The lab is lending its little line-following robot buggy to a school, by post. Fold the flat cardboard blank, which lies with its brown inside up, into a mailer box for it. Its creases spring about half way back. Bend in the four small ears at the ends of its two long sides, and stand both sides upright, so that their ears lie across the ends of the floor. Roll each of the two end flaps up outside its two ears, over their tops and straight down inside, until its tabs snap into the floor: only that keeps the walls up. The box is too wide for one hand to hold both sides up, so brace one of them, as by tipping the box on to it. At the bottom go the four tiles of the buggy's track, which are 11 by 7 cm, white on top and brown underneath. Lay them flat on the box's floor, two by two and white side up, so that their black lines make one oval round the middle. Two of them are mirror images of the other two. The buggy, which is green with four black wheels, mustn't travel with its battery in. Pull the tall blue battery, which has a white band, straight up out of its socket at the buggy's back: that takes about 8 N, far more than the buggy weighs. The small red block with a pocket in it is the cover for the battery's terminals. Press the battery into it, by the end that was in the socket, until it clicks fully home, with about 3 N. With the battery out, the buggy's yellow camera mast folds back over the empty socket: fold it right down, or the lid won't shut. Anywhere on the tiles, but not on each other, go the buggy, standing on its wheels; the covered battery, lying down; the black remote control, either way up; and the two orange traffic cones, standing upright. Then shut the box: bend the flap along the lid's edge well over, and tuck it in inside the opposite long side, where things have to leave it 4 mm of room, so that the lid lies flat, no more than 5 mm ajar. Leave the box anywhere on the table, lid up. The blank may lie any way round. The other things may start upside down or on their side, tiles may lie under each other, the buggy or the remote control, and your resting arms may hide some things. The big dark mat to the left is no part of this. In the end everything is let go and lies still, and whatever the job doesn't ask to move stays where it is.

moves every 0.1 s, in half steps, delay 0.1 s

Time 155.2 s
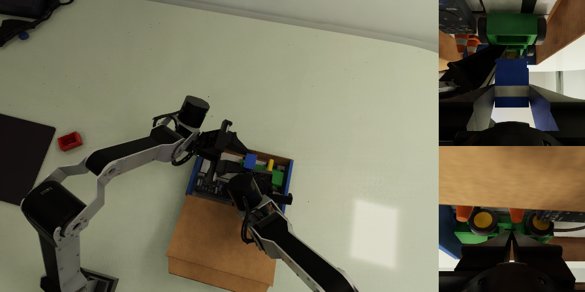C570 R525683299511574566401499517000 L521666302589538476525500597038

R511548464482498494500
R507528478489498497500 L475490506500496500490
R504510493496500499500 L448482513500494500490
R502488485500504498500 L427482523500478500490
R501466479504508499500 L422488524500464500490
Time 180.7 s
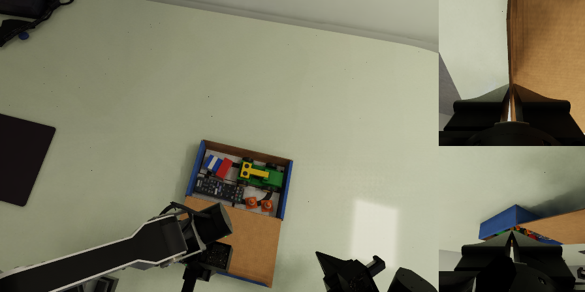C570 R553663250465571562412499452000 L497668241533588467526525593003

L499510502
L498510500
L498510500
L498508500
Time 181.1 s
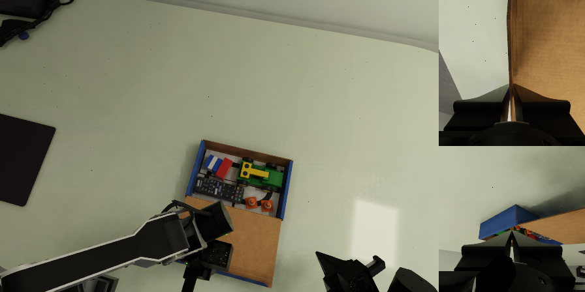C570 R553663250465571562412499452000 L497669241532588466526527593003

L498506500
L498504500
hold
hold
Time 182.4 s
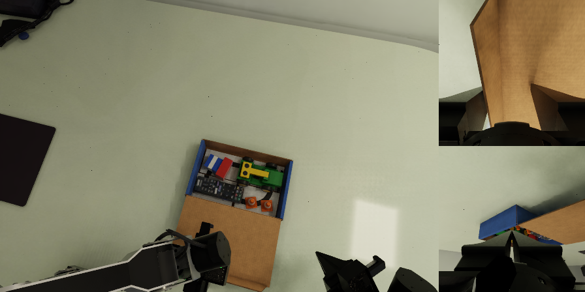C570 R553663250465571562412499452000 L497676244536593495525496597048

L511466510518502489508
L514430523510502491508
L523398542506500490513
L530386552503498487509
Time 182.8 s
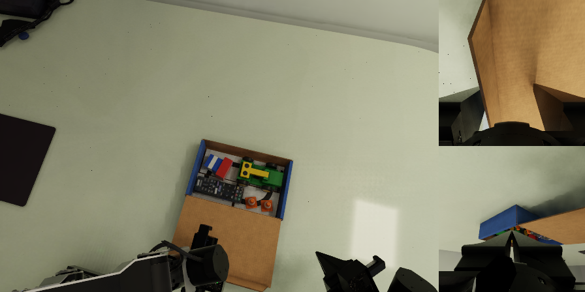C570 R553663250465571562412499452000 L496672247536593506527484595056

L532390560497498488513
L532396570494498491509
L532414576490496494512
L529440573487496497508
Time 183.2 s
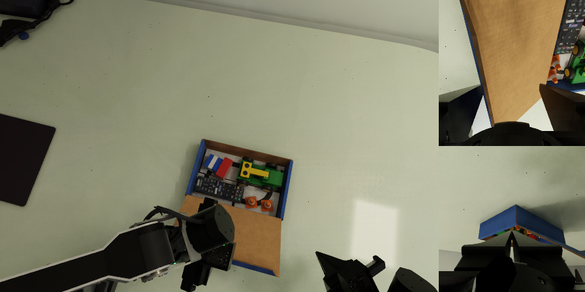C570 R553663250465571562412499452000 L500654258539592504527485595072

L524458562487496499505
L523468564486496502509
L525472566484498500508
L525478566485498500505
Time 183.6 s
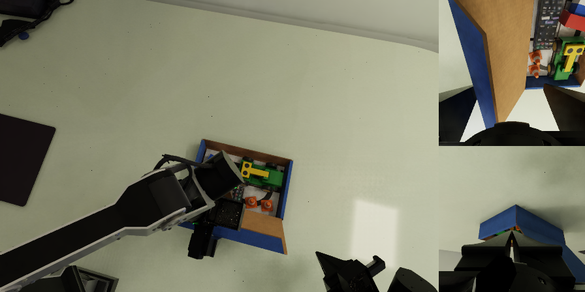C570 R553663250465571562412499452000 L504647270537593495526494596083

L518486545489498499500
L515490535491498498500
L514492531491500498500
L515492533493500498500
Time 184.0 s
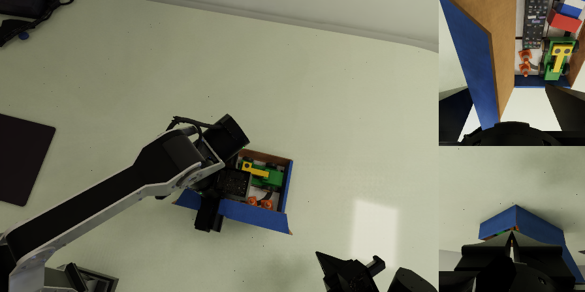C570 R553663250465571562412499452000 L506645278536593489525502597085

L513494528494500500500
L512494522
L511494518495498497500
L508492516495498497500
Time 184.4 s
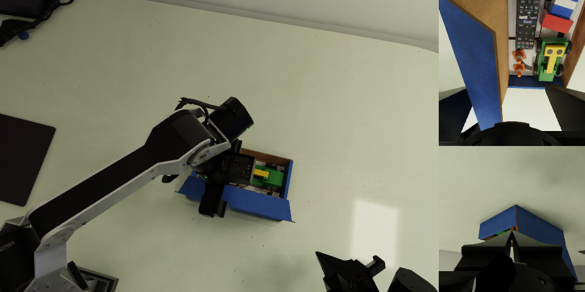C570 R553663250465571562412499452000 L508645283534593486525505597085

L508492516
L510492516495500497500
L509492512
L506492509
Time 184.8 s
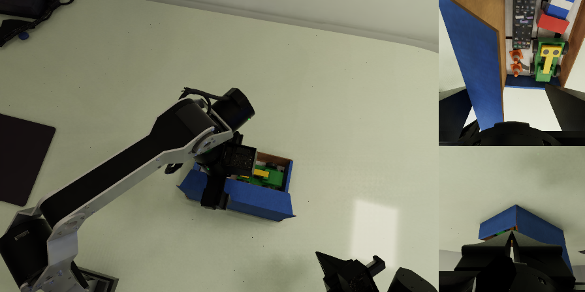C570 R553663250465571562412499452000 L508645286534593484525508597085

L505492503
L504492499
L506492499
L506492499
L506492499
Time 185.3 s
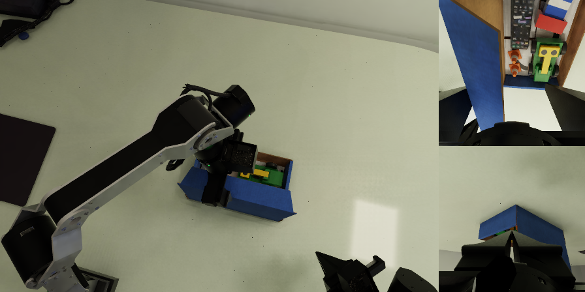C570 R553663250465571562412499452000 L509645287534593484525508597085

L504494499
L502496500
hold
hold
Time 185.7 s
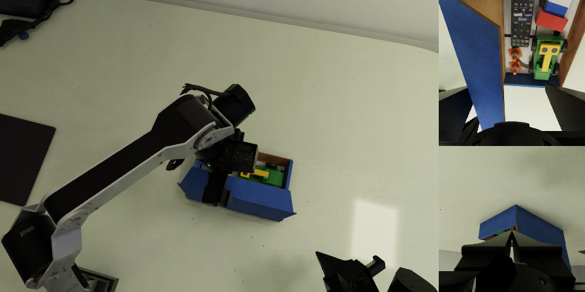C570 R553663250465571562412499452000 L509645287535592483525508596085

R475512508 L506506523498500499500
R448526515 L512514546493500498500
R438532514 L513524559491500498500
R437538512498494499500 L513534559491498496500
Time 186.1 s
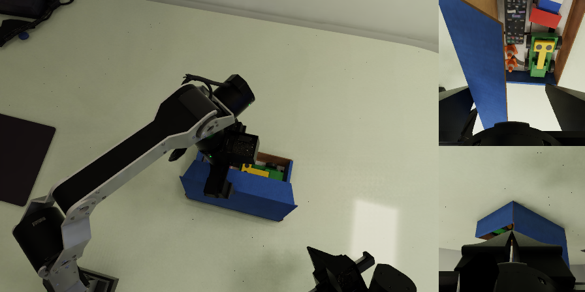C570 R547665253466570563412500453000 L511645291537591481526510596085

R436538514 L513538559492498492500
R437538512 L512538555494498491500
R439538512 L511546551495498489500
R438540514 L511552545496498483500
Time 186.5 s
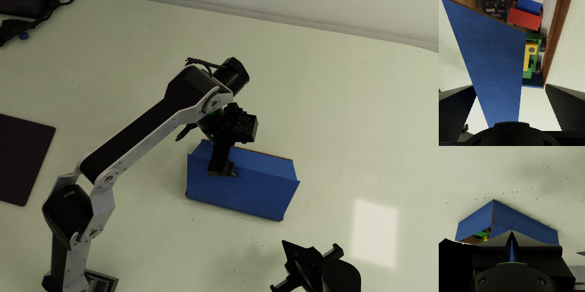C570 R535670257465569563412500452000 L513650301542587476526513596085

R439538513 L508552539496496483500
R441538521 L501556529492496484500
R442534531 L501556520491496482500
R448530532 L498554515492496484500
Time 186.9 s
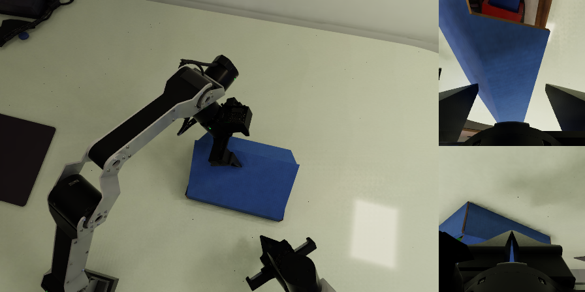C570 R523677260465570562413500451000 L516658308555579475526512596085

R453528535 L496550509492498485500
R457524540 L497544505492498485500
R460520539 L497540503493498489500
R472514528 L494534500494498493500
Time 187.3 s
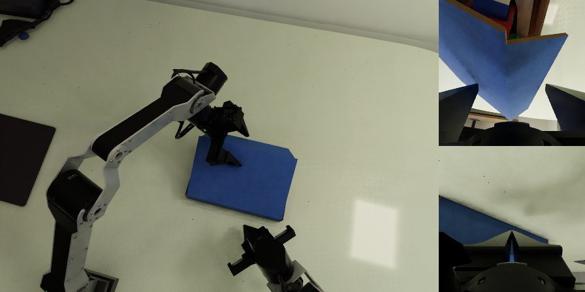C570 R515682267465571561413500451000 L516665311565571473526513596085

R480510526 L496522499
R484508525 L498514499
R485508522 L500508498
R488506518 L500508498
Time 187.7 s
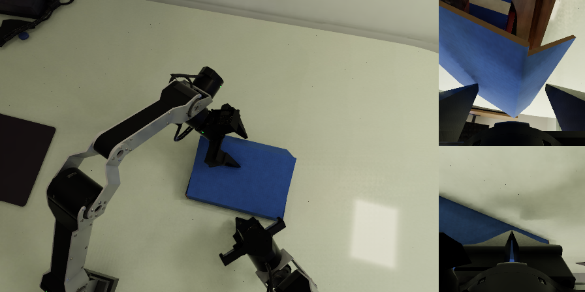C570 R511684271465571561413500451000 L516667311567569472526514596085

R494504516 L498506499
R496502516 L498506499
R496502517 L500506500
R496504517 L500504500
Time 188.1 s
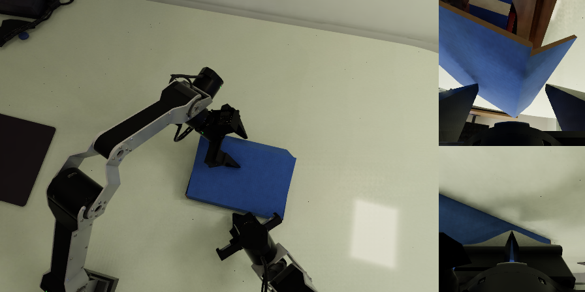C570 R509685274465571561413500451000 L516667311567569472526515596085

R496502516
R498502509
R499500504
hold
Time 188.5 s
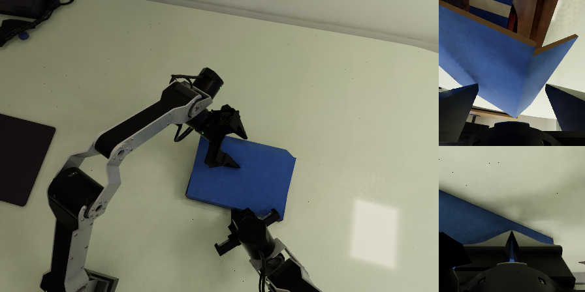C570 R508685276465571562413500451000 L516668311567569471526515596085

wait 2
L498502490490500502500
L496506483483500504500
L495512479486500503500
L494514475492500502500
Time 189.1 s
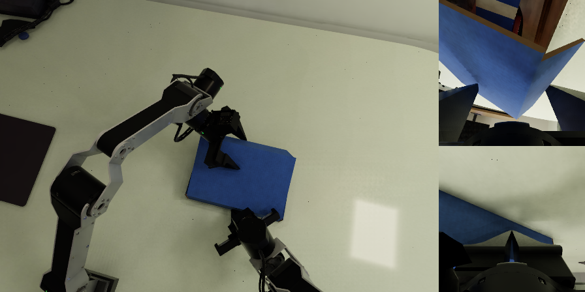C570 R508685276465571561413500451000 L515668309566568468525520595085

L490516470
L489510466
L493514473497502505489
L496518483495502505489
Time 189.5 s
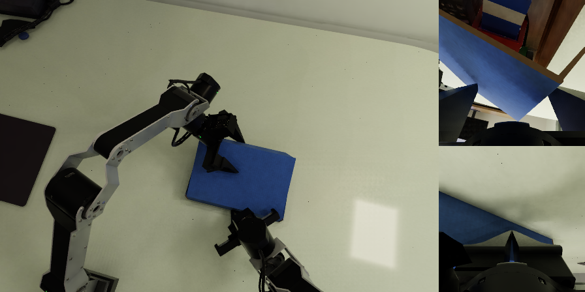C570 R508685276465571561413499450000 L514670307568567468524521595085

L501524498501504506479
L504528507505504503483
L504522509507502502489
L505512513518500497495
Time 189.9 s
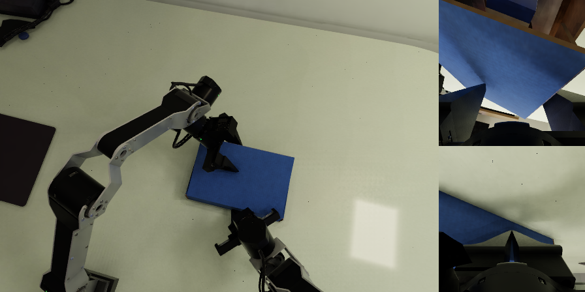C570 R508685276465571561413500451000 L514672307566568467524522594065

L504506517531500494500
L501500506523500494500
L501490504519502495512
L504486507521502495513
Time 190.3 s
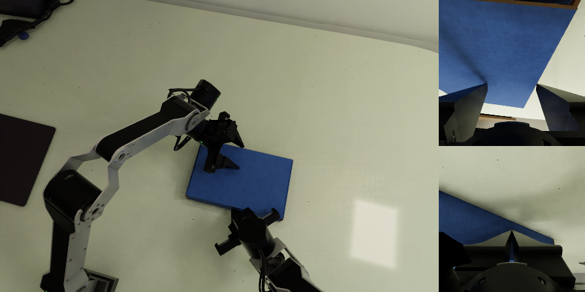C570 R508685276465571561413500451000 L515675310568570477525508597064

L505484511525502494508
L506484509523502494500
L503486505514500497500
L502486501506500499500
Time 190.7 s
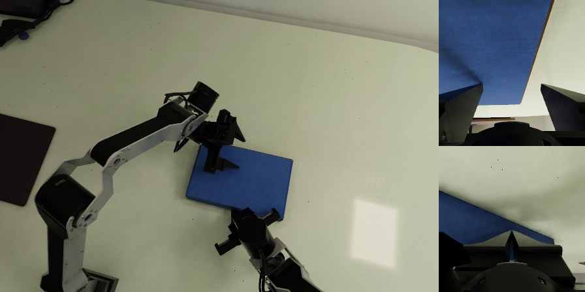C570 R508685276465571561413500451000 L515675312570570485525495597074

L502488500
L502488500
L502488500
L502488500
L504488499
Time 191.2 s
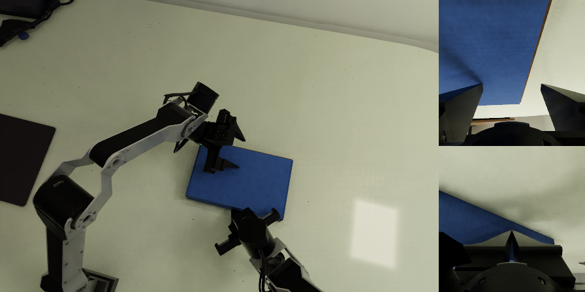C570 R508685276465571561413500451000 L515674312570570486525494597074

L502492500
L500496500
hold
hold
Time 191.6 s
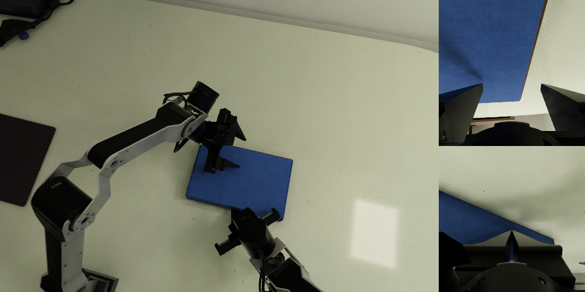C570 R508685276465571561413500451000 L516673312570570487525493597074

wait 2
L503502514502500500508
L507506527506500499508
L508512533506500499512
L504524530502498501508
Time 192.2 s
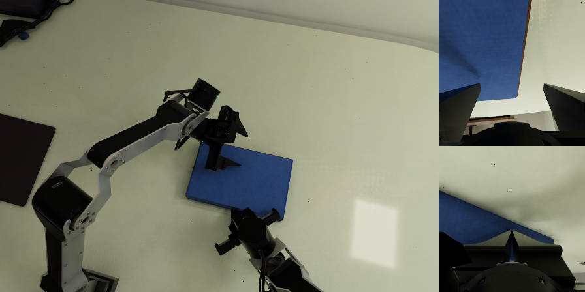C570 R508685276465571561413500451000 L517672314571569488526490596082

L496530517499498504505
L491532506495498505500
L494526500495500503500
L494520501
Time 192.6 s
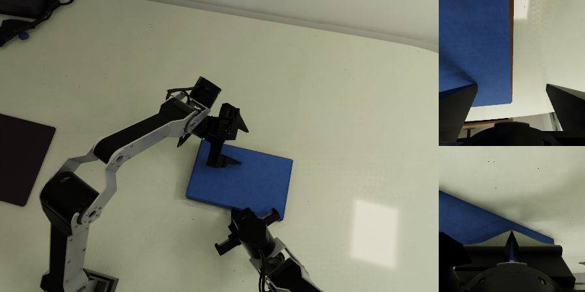C570 R508685276465571561413500451000 L517674316570570489525490596087

L494518501
L496518501
R515492480 L485490504
R529482460 L473462507
